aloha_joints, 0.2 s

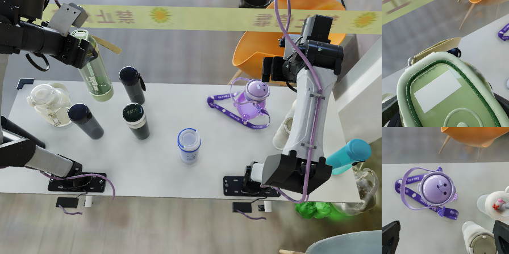R joints -13 75 91 -77 -6 -10, 285 -358 324, 49 0 -87, -2 -100 -1, 90. L joints -20 86 125 -93 4 8, 272 200 427, 54 -27 -80, -48 -88 -2, 74. Camera -177 -99 926, 42 1 -91, 3 -100 0
[-0.350, 1.493, 2.188, -1.626, 0.067, 0.132, 0.82, -0.226, 1.313, 1.590, -1.342, -0.104, -0.180, 1.00]

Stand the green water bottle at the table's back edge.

[-0.252, 1.430, 2.028, -1.503, 0.154, 0.189, 0.36, -0.226, 1.313, 1.590, -1.342, -0.104, -0.180, 1.00]
